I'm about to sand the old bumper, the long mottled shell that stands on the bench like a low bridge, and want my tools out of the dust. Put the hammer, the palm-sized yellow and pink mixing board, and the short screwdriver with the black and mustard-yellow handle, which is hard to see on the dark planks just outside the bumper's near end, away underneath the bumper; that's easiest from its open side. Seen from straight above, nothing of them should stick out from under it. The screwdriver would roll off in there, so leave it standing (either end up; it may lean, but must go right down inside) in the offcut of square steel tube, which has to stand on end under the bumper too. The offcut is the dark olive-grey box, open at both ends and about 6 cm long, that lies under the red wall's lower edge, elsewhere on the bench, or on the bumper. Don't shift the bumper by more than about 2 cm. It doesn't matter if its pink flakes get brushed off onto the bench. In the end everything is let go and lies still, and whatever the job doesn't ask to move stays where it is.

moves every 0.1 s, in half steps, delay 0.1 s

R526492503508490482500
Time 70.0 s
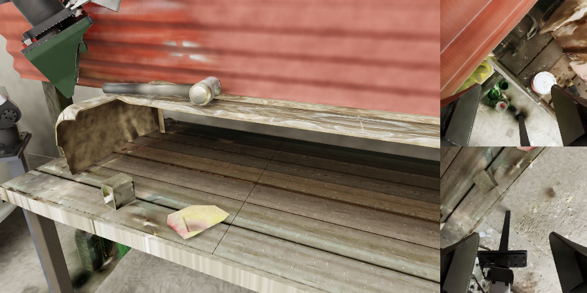C523 R439523374545588516534499406087 L387522514579554529535501406087

R549486507517482463500
R579504507525470445460
R600510507529460429460
R608522505532456421466
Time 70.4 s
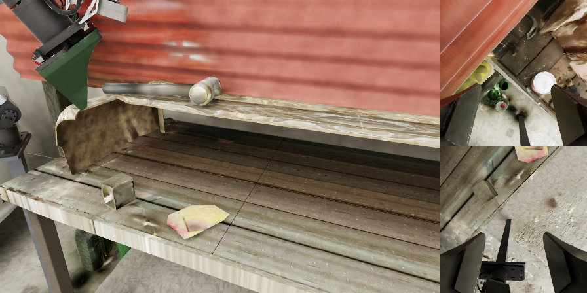C523 R445532373552582526540504408048 L387522514578555529535501406087

R615526502532454417489
R615548497532454421494
R612564493533456427500
R599554493529458426500
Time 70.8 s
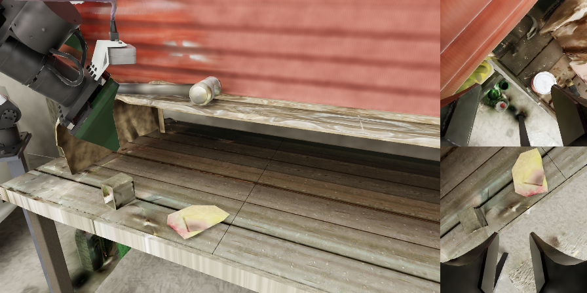C523 R457551369564562546552509415038 L387522514578555529535501406087

R587546493526460427500
R570534494524464431500
R561524494525468433500
R551524495520470442500
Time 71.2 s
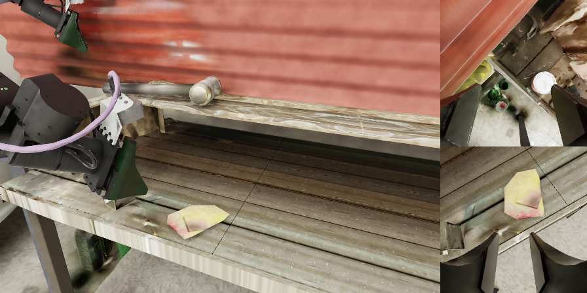C523 R466568366569540561563510423038 L387522514578555529535501406087

R540530495517472450500
R531530499512478459500
R522534501510482467500
R518538508505486475500
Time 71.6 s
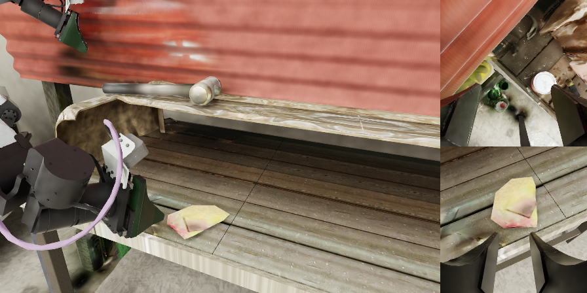C523 R471580365568525569569507428038 L387522514578555529535501406087

R515542513503490483500
R512524511501492487500
R509508508500494488500
R508492507500494488500
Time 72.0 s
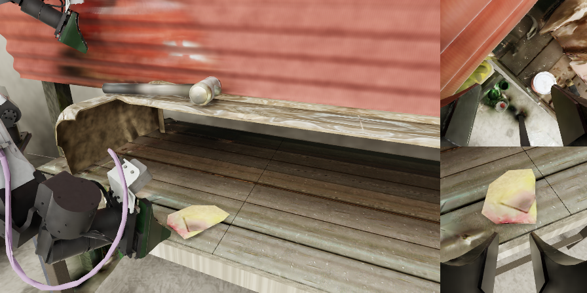C523 R473587364568522570570505429038 L387522514578555529535501406087

R505490507501494491500
R500494507501494494500
R499496509502494497500
R498496511502494497500
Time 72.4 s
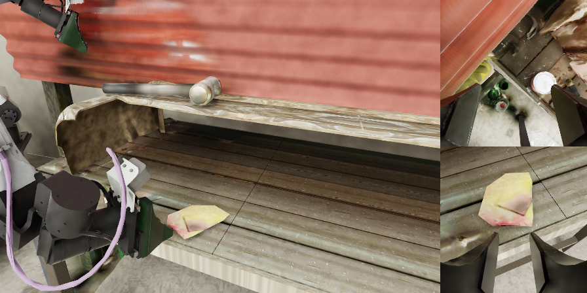C523 R474587364569521569570503429038 L387522514578555529535501406087

R497498510502494497500
R497498510502494497500
R498498508
R498498508
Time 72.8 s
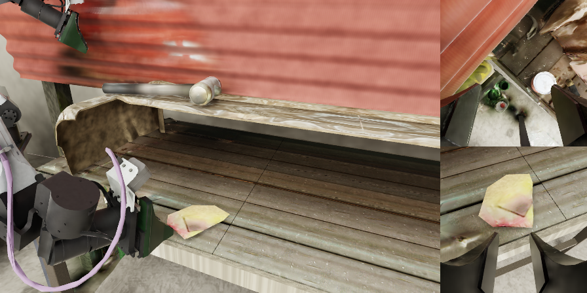C523 R474586365568520570572502430038 L387522514578555529535501406087

R497498505
R498500503
hold
hold
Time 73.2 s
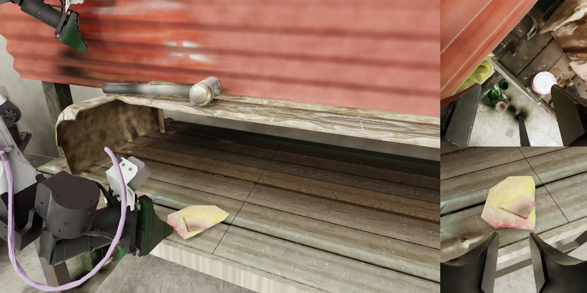C523 R474586365567519571572502431038 L387522514578555529535501406087

hold
R500524504499502502509
R501548510499502502509
R500560512501502503507
R502558508
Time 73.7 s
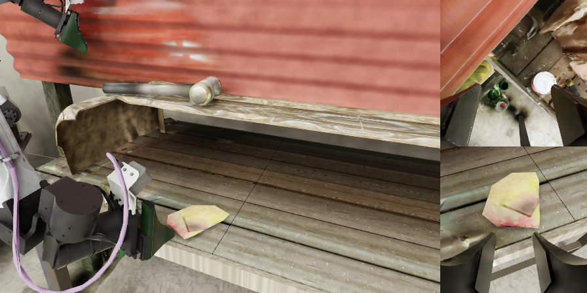C523 R472593368566520573573505432047 L387522514578555529535501406087

R515532502498506496500
R520526502499510502500
R524526507499510509500
R528528512500510512500
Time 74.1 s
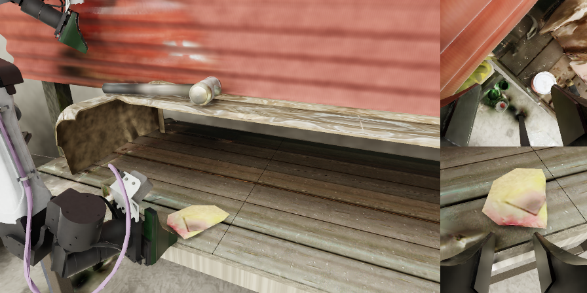C523 R474594370565516574575500434047 L387522514578555529535501406087

R529534517502508517500
R526540519502506520500
R530540529504500521500
R534540538504494521500
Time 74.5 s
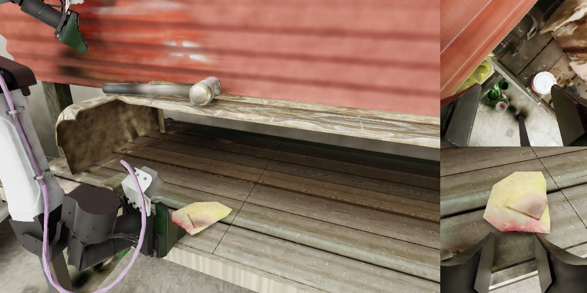C523 R478594375563515576577500436047 L387522514578555529535501406087

R540540546505490524500
R543540550505490524500
R543542550503490523500
R540542551502490524500
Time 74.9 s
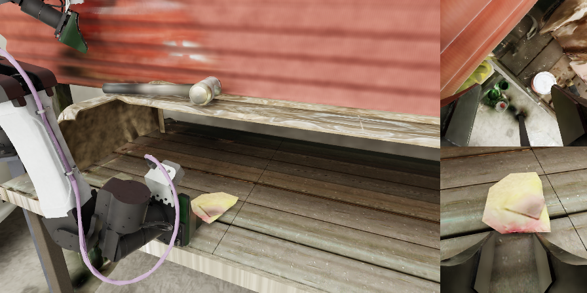C523 R487594383555514582583500444047 L387522514578555529535501406087

R538542550501490522500
R538544550500488521500
R535546551497488521500
R534548552497488521500
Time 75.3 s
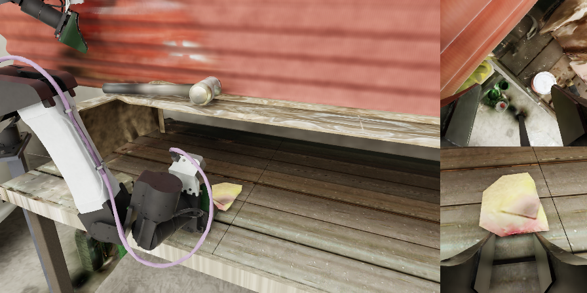C523 R495594393547513587588500452047 L387522514578555529535501406087

R530550556494486522500
R527552557494486522500
R524552558493486524500
R521554559492486526500
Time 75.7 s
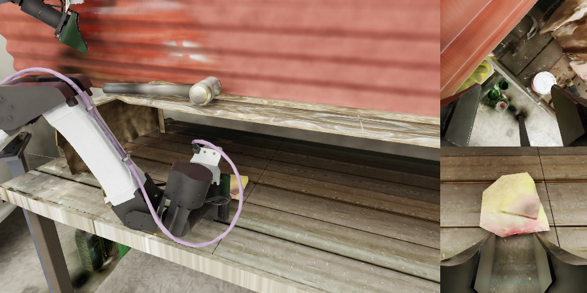C523 R502594403538514591592499461047 L387522514578555529535501406087

R520554560490486525500
R518552561491486523500
R516550560491486523500
R516546560491486523500
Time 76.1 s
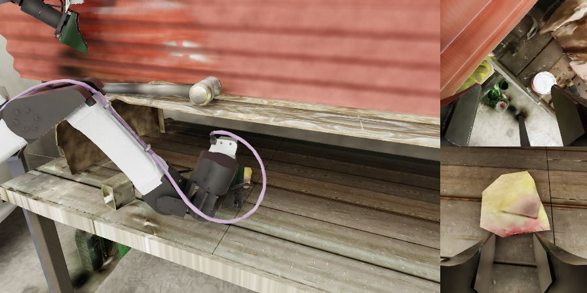C523 R508594414529515595596500471047 L387522514578555529535501406087

R515542555492488521500
R513536549494490518500
R513520529495496513500
R520504509495502509500
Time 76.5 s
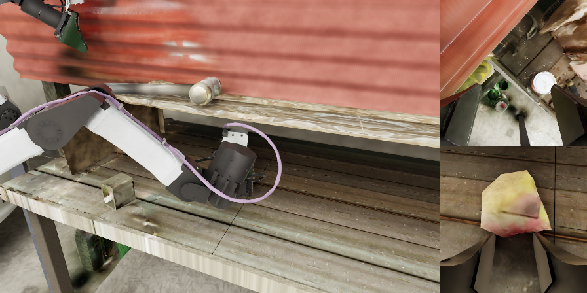C523 R512594423521516596598500478047 L387522514578555529535501406087

R515506497495504509500
R514508492494506506500
R511512493494506506500
R509514492495506504500
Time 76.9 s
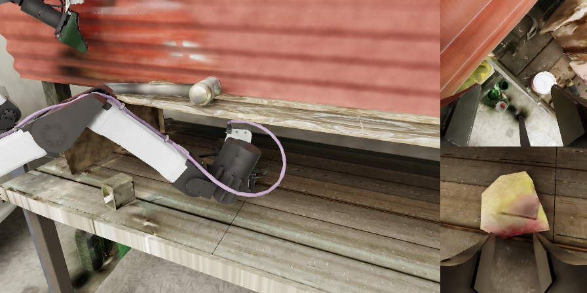C523 R512593424521517596598502479047 L387522514578555529535501406087

R509512492495506504500
R511512493495506504500
R511510493496506502500
R508508493
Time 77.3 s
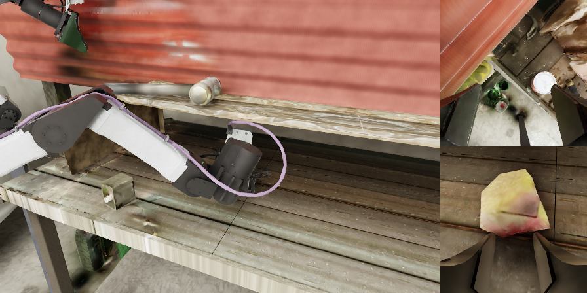C523 R513594424521518596597503478047 L387522514578555529535501406087

R504508493
R503508495
R503508495
R503506495
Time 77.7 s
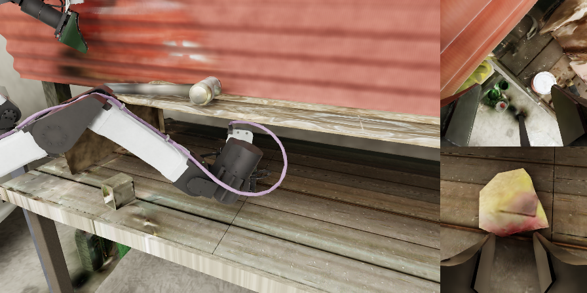C523 R513594424522518596597502478047 L387522514578555529535501406087

R500506496
R498506499
R498506499
R498506499
R498506499
R498506499
R498506499
R498506499
R497506501
R497506501
R498504499
R498506499
R498506499
R491484483500498500500
R487464467501496498500
R478460450500494500500
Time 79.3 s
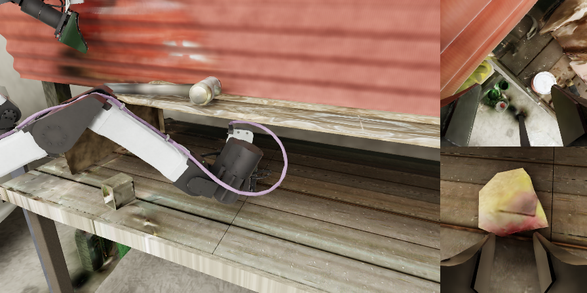C523 R513594424522518596598501478047 L387522514578555529535501406087

R473454431
R462454402502494504500
R452454384503494502500
R447452368500498500500
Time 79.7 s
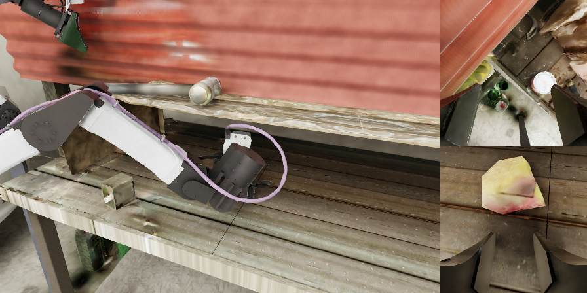C523 R510594408522520595597502477047 L387522514578555529535501406087

R443450359494504499500
R437448362484512500500
R430444369477518500500
R417428396472522500539
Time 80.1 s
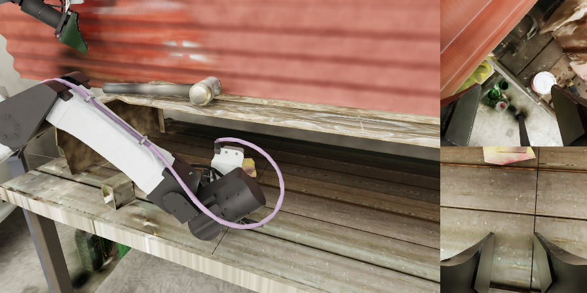C523 R503594387529528592595505469047 L387522514578555529535501406087

R414414418470524499539
R397394459474524497524
R390380490477522491500
R382370517486520485500
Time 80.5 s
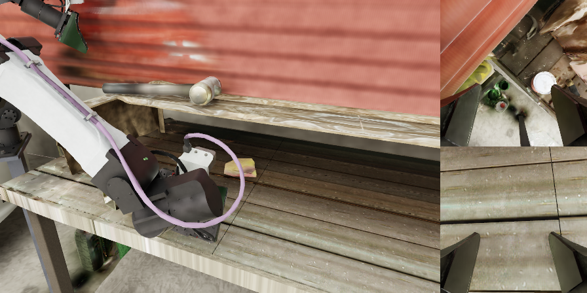C523 R482589378536545582589510456086 L387522514578555529535501406087

R386366529493520480500
R389376540500520477500
R390386550505520475500
R398402552509518473500
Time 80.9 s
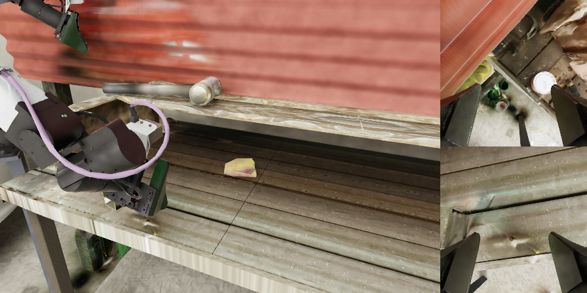C523 R458578382544550575583510445086 L387522514578555529535501406087

R408412551511518469500
R430430545513516466500
R444444541515512462500
R467478534515508467500
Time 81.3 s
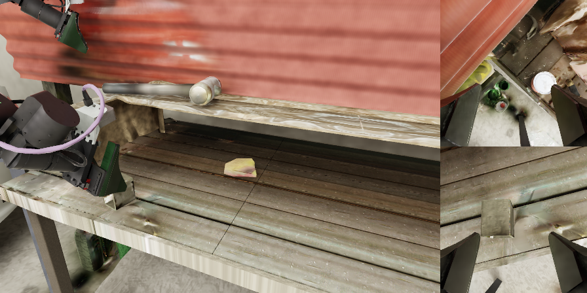C523 R439575389552546572578508438086 L387522514578555529535501406087

R484504528513502470500
R501504522512498472500
R512494516511494469500
R521470512508492466500
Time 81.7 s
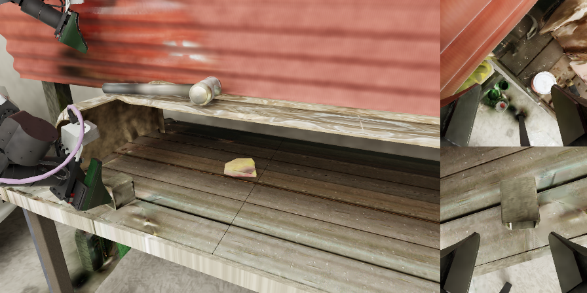C523 R432586391553545572576512436086 L387522514578555529535501406087

R524456511507492465500
R524446511506492466500
R520446514506492469500
R516450512506492473500
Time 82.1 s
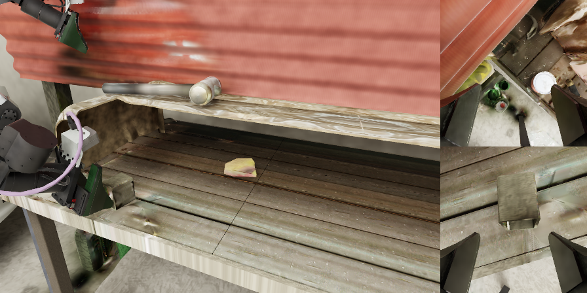C523 R434587391555543572577509436086 L387522514578555529535501406087

R515452511506492473500
R514452512505492475500
R514452512505492475500
R512456511507492476500
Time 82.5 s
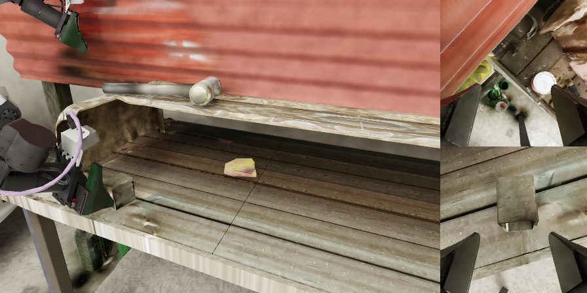C523 R434585391555541572577507437086 L387522514578555529535501406087

R510462510505492480500
R505474507504494486500
R502486504501498494500
R502494501
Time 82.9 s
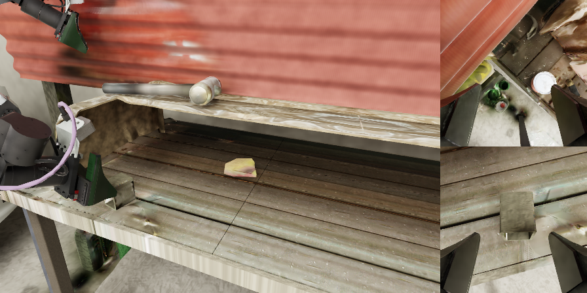C523 R435581393556535575579502439086 L387522514578555529535501406087

hold
hold
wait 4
R507512504503500499500
R513520510504500498500
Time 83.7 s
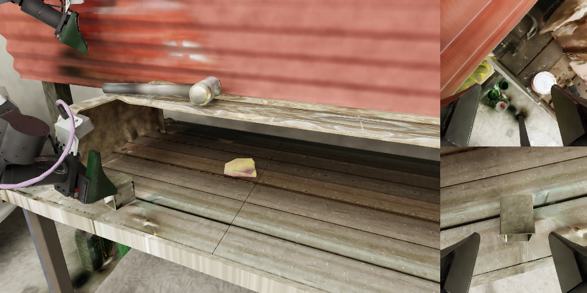C523 R436580393557534575579502439086 L387522514578555529535501406087

R517526514505500496500
R519524515504500493500
R525518512502502489500
R529518510502504489500
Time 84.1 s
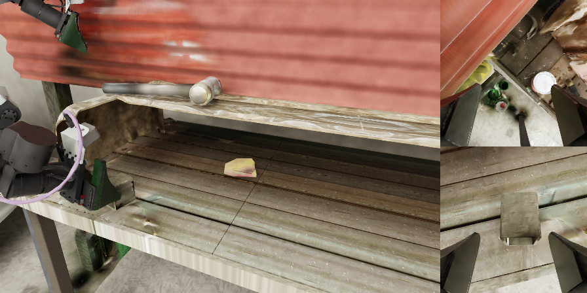C523 R437586396555533577580504441086 L387522514578555529535501406087

R533516510501506491500
R535514511499506490500
R531514511498506492500
R527514509499506495500
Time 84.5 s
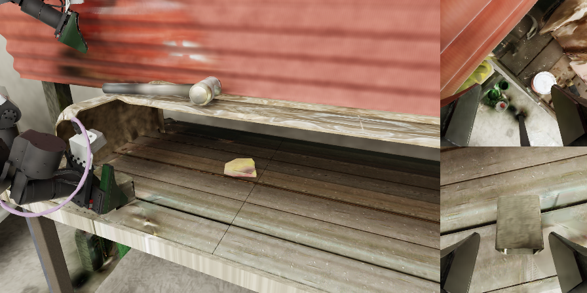C523 R439590398554532578581504441086 L387522514578555529535501406087

R520506502499504495500
R515496497499502495500
R514492496497502494500
R512494495499502495500
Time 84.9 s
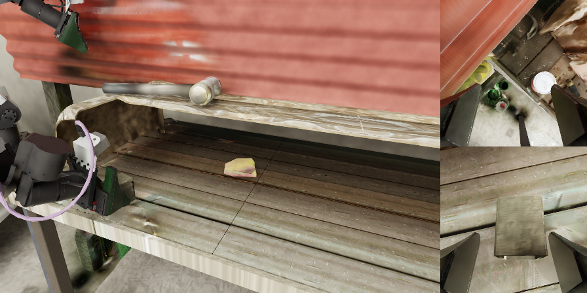C523 R439591399554532578581505441086 L387522514578555529535501406087

R512494495499502495460
R512494495499502495460
R512494495499502495460
R511494497498502496460
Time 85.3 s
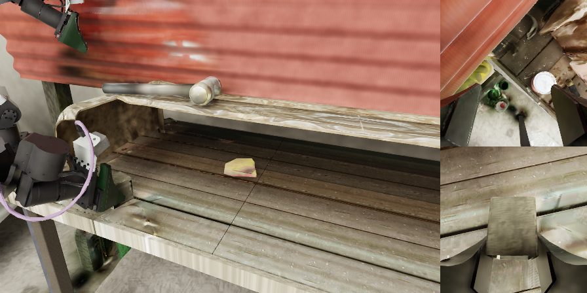C523 R439591399555532577581504441047 L387522514578555529535501406087

R511494497498502496460
R511494497498502496460
R511494497498502496460
R509484496497504501490
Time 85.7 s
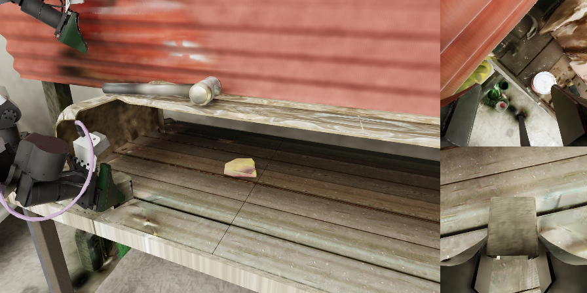C523 R440591399555532577581504441047 L387522514578555529535501406087

R507472495497504505490
R500466496497508512490
R495464497497510517490
R495470493494522534490
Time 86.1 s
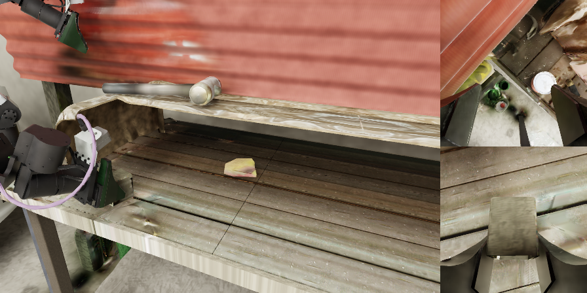C523 R441586397557535574578505438046 L387522514578555529535501406087

R495478488493532549490
R500496479486548568490
R503512471480560583490
R507514472477568588490
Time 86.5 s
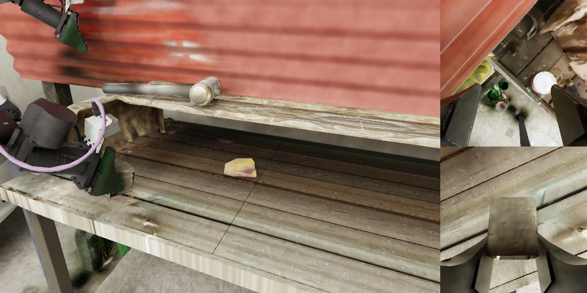C523 R443581396559554561563517424046 L387522514578555529535501406087

R507506472476572585490
R507508472476574585490
R502510473475574583490
R499514474475576583490
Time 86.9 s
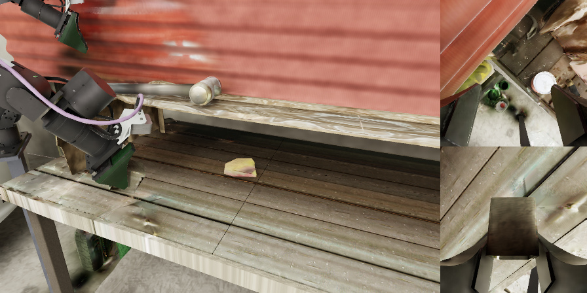C523 R449578394549580535528524407046 L387522514578555529535501406087

R492516477475576583490
R489518471476578585490
R487518467476580585490
R484520477481576588490
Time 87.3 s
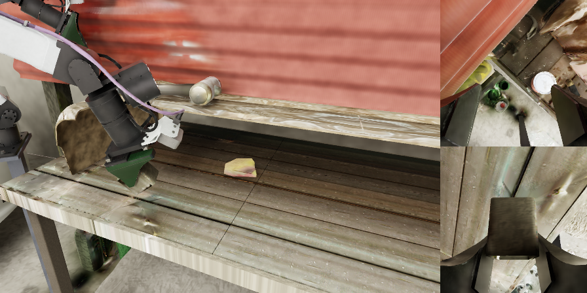C523 R456578393527595515487519403046 L387522514578555529535501406087

R476520489487572590490
R476528489495564585490
R473532491500556581490
R467540493506544573490
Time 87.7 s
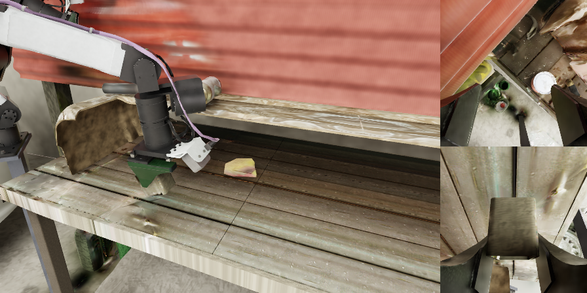C523 R464582393502600508455508411046 L387522514578555529535501406087

R466546499512536567490
R460548502515528557490
R460546502515522550490
R456532500509512540490
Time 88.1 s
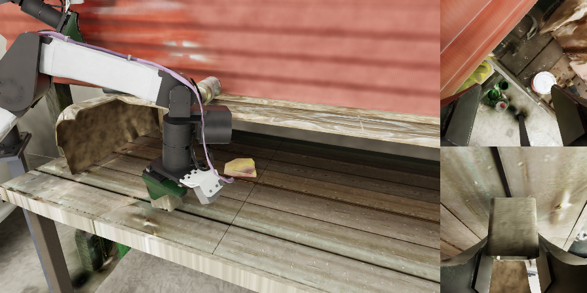C523 R467590392487598514442504418046 L387522514578555529535501406087

R459524499505506531490
R458524501502502529490
R458522501502502529490
R458522501500502528490
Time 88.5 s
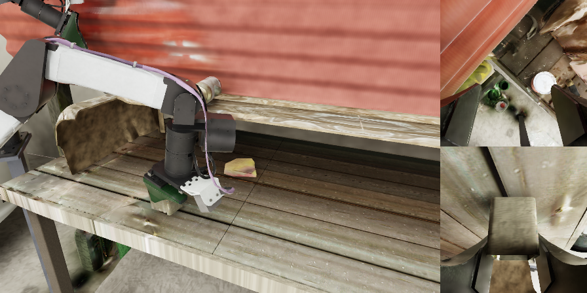C523 R468590392485598516441504419046 L387522514578555529535501406087

R458522501500504528490
R458522501501504526490
R458522501501502526490
R459522499501502526490
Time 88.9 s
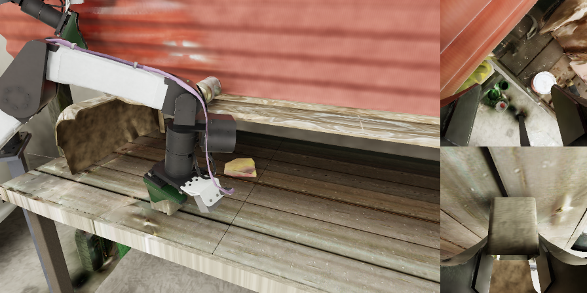C523 R467590393484597517441504419046 L387522514578555529535501406087

R462520499500502523490
R467520497497502521490
R472518496497502517490
R481516493496500511490
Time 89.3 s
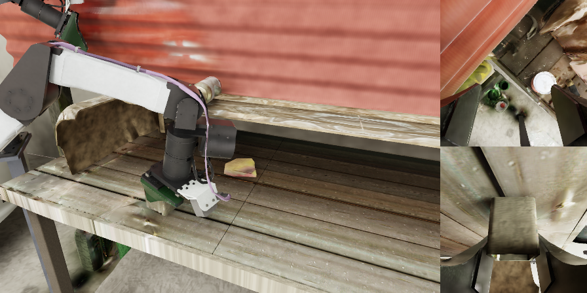C523 R464591393478596519440502420046 L387522514578555529535501406087

R485516494495500509490
R486516492495500509490
R486516492495500509490
R486516492495500509540
R486516492495500509540
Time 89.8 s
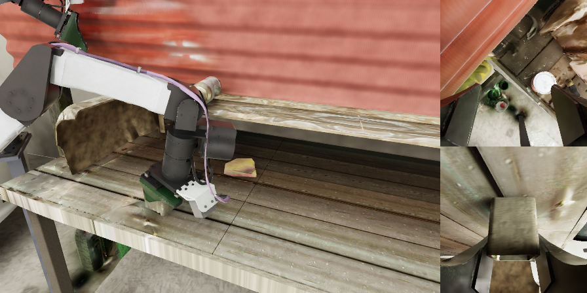C523 R464591393478596519440502420050 L387522514578555529535501406087

R486514492496500507536
R490496494
R498484496
R504480498
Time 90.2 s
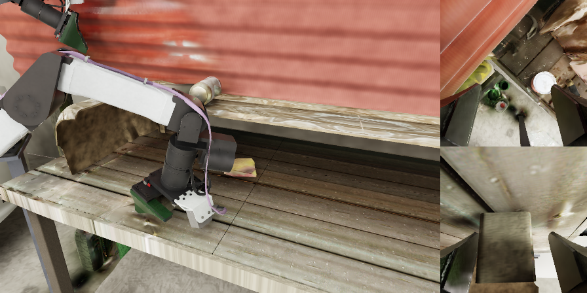C523 R462595393472594518440498420086 L387522514578555529535501406087

R504480498
R499450497492494491500
R495420497484490484500
R499392497478482466500
R509374501475474451500
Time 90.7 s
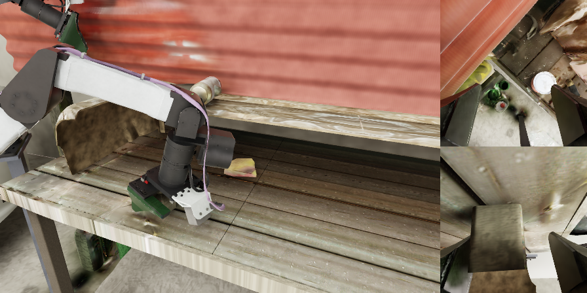C523 R461590391475596512442495419086 L387522514578555529535501406087

R492358507477464445500
R471358506477460445500
R443360511481456450460
R430360517487456455460
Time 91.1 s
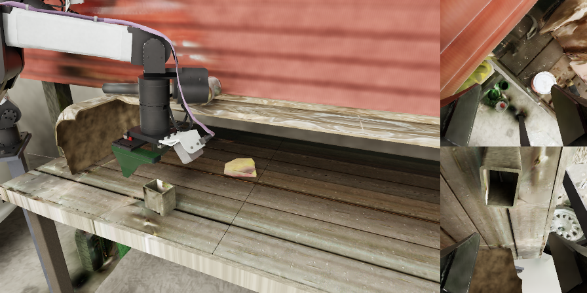C523 R455566393499600499456498410071 L387522514578555529535501406087

R430356533492456454471
R431354543496456451495
R425368554497458454500
R423378562499462453500
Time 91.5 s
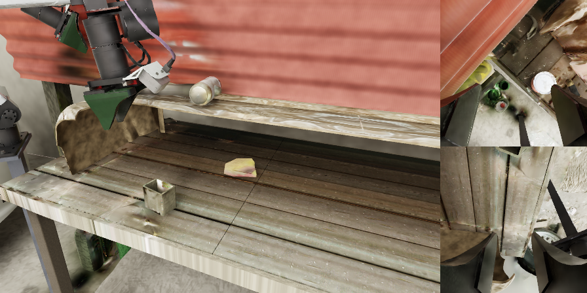C523 R441544400521598499478504403043 L387522514578555529535501406087

R423394573499460453500
R422406582499460453500
R428448604496460456500
R437482625490460457500
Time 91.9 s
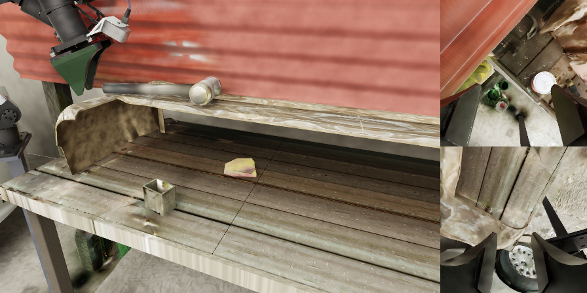C523 R423531413538593505506503400043 L387522514578555529535501406087

R434504638491460460500
R431516643492462458500
R434536649493458461500
R437550657494454459500
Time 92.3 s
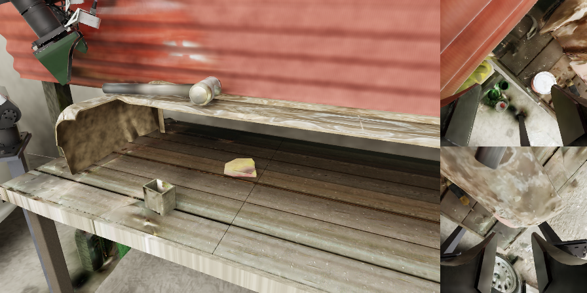C523 R405534431548587508535489407043 L387522514578555529535501406087

R448570662498452464500
R453586665500452468500
R472612652500454477500
R485632646499454486500
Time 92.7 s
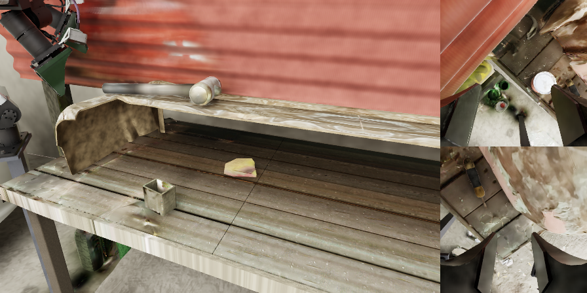C523 R394548449554583513556475421043 L387522514578555529535501406087

R509640621496460495500
R521640607494466499500
R525620593496474507500
R530602584498482511500
